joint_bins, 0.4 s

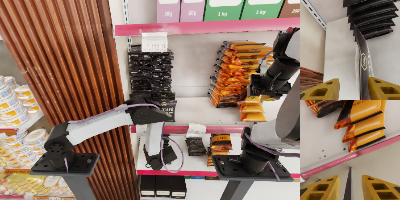R joints -30 45 46 -62 -5 -8, 176 -393 548, 47 -17 -87, -35 -94 0, 26. L joints -70 169 74 24 -52 -51, 247 8 132, 80 9 -59, -6 -97 -23, 32. Camera -271 -15 801, 86 6 -50, 5 -100 -4

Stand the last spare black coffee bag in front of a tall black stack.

128 128 128 128 128 128 69 136 142 148 125 129 131 89
